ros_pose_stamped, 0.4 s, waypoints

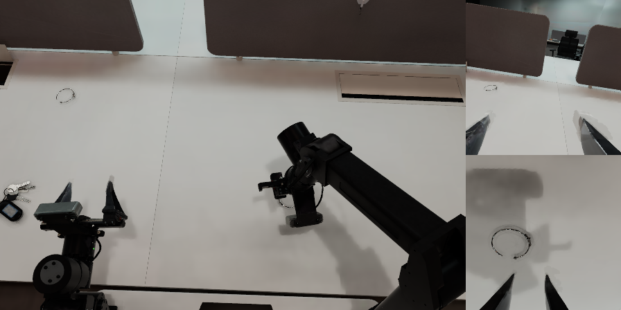R 297 -108 77, 6 16 -98, -21 97 15, 26. L 244 312 199, 100 5 3, 5 -99 14, 86. Camera -2 17 875, 44 0 -90, 3 -100 1
right_pose: {position: {x: 0.2972, y: -0.1078, z: 0.0771}, orientation: {x: -0.104, y: 0.991, z: 0.078, w: 0.038}}
right_gripper: {position: 0.0265}
left_pose: {position: {x: 0.2440, y: 0.3116, z: 0.1986}, orientation: {x: 0.694, y: 0.066, z: 0.716, w: 0.031}}
left_gripper: {position: 0.0864}

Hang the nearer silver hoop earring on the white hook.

right_pose: {position: {x: 0.2937, y: -0.0982, z: 0.0632}, orientation: {x: -0.246, y: 0.967, z: 0.057, w: -0.022}}
